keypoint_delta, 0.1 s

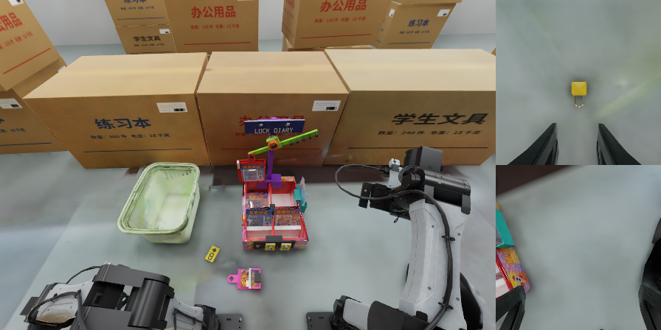R 374 526 326, 17 89 43, 93 0 -36, 97. L -416 757 142, 8 94 34, 97 1 -26, 33. Camera 822, -2 73 68, 100 2 0

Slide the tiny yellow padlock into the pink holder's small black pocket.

R500500500496500502504500499 L498524507496500499505500497
